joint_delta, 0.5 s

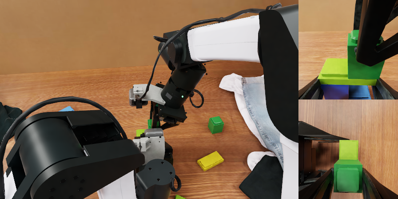R joints 18 109 81 -53 -25 -70, 346 -61 100, 0 44 -90, 100 0 0, 31. L joints -60 136 44 82 -60 -7, 336 -43 50, 100 1 -8, 1 -100 -2, 61. Camera -56 -36 543, 75 -3 -66, -6 -100 -3

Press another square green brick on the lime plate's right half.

R498503490509497499513 L500500500500500500490
